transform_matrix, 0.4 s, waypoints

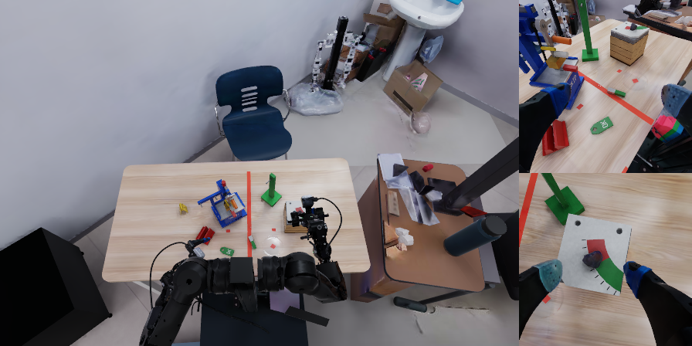R 308 -232 185, 65 10 -75, 15 -99 0, 63. L 145 123 232, 62 -75 -24, -77 -63 -4, 94. Camera -178 -35 1368, 50 -1 -87, -3 -100 0
right matrix: 0.746 0.149 0.649 0.308 0.115 -0.989 0.095 -0.232 0.656 0.004 -0.754 0.185; gripper: 0.063
left matrix: 0.123 -0.773 0.623 0.145 -0.205 -0.634 -0.746 0.123 0.971 -0.036 -0.237 0.232; gripper: 0.094

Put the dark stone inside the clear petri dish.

right matrix: 0.750 0.153 0.643 0.312 0.117 -0.988 0.098 -0.232 0.651 0.002 -0.759 0.169; gripper: 0.062
left matrix: 0.123 -0.773 0.623 0.145 -0.205 -0.634 -0.746 0.123 0.971 -0.036 -0.237 0.234
